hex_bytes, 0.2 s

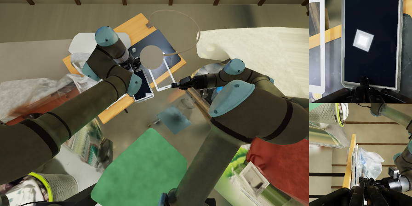R 115 743 340, -99 1 -13, -1 -100 0, 3. L -96 748 425, 24 97 9, -90 25 -35, 0. Camera 779, 2 95 31, 100 -2 0

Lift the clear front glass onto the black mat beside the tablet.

79974A80B800800800FF67FD7E86A1800800800FFE
